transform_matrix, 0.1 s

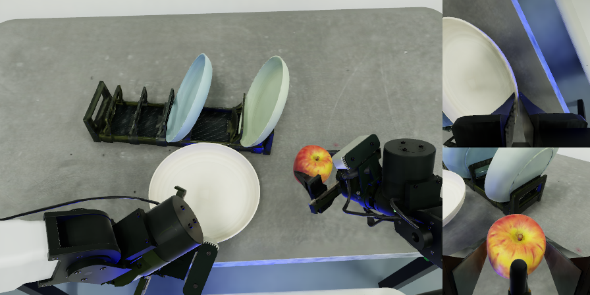R 280 -190 85, 70 50 -51, 58 -81 1, 67. L 156 57 71, 43 -24 -87, -77 41 -49, 4. Camera -44 -7 610, 58 -2 -82, -4 -100 0
right matrix: 0.413 0.584 0.699 0.280 0.304 -0.812 0.499 -0.190 0.858 0.006 -0.513 0.085; gripper: 0.067
left matrix: -0.477 -0.767 0.430 0.156 -0.879 0.414 -0.236 0.057 0.003 -0.490 -0.871 0.071; gripper: 0.004

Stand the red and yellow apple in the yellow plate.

right matrix: 0.403 0.605 0.687 0.279 0.312 -0.796 0.518 -0.189 0.860 0.006 -0.510 0.087; gripper: 0.027
left matrix: -0.483 -0.772 0.414 0.165 -0.875 0.416 -0.247 0.045 0.018 -0.481 -0.876 0.059; gripper: 0.000
